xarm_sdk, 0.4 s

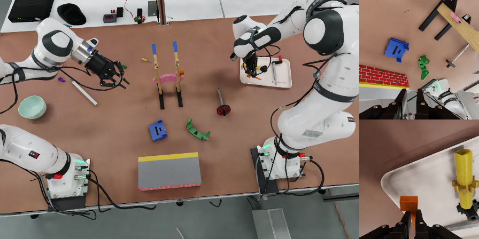R 445 -499 57, -29 -40 -87, 82 -57 0, 11. L 279 189 291, -30 -65 -69, 68 -66 32, 20. Camera -264 -18 1050, 42 -2 -91, -8 -100 -1
right.set_servo_cartesian([445.5, -499.5, 57.2, -179.7, 29.6, 55.3])
right.set_gripper_position(109)
left.set_servo_cartesian([279.1, 188.9, 291.2, 155.2, 40.2, 29.6])
left.set_gripper_position(187)

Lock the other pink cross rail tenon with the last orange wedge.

right.set_servo_cartesian([439.2, -501.8, 62.5, -179.9, 29.8, 55.1])
right.set_gripper_position(0)
left.set_servo_cartesian([279.0, 188.9, 291.3, 155.1, 40.1, 29.5])
